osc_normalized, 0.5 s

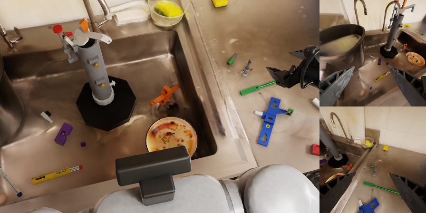R 358 -409 354, 77 29 -57, 37 -93 2, 82. L 244 414 332, 74 -27 -61, -34 -94 1, 83. Camera -71 19 1115, 43 -9 -90, -21 -98 0

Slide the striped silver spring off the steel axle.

[0.084, 0.186, -0.146, -0.123, 0.094, 0.238, -0.99, 0.000, 0.000, 0.000, 0.000, 0.000, 0.000, -1.00]
